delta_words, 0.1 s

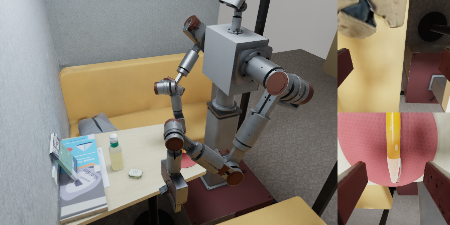R 70 872 1020, 15 97 -19, -9 20 98, 54. L 17 841 618, -1 100 -1, -37 1 93, 84. Camera 958, 0 56 83, 100 0 0

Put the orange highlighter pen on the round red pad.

R right 1 up 18 away 15 tipaway 0 close 1 L tipaway 0
